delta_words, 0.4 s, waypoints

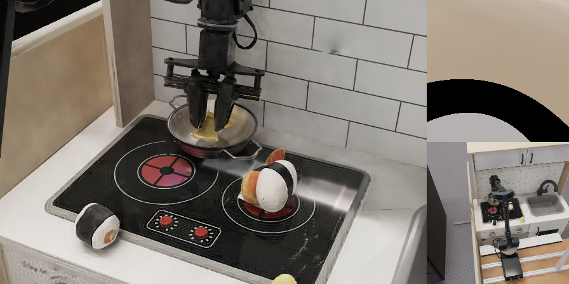R -4 346 549, -8 97 -23, 97 2 -25, 17. Camera 399, 0 57 82, 100 0 0

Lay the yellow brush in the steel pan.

R right 1 down 5 tipaway 1 close 17
